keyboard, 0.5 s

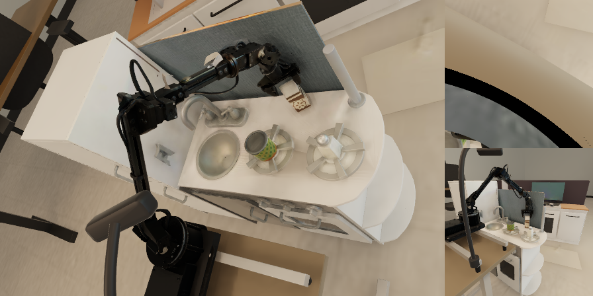R -234 596 514, -4 99 16, 99 1 15, 55. Camera 700, -51 72 48, 82 58 0

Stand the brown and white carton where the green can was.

> a1 f16 k1 x6
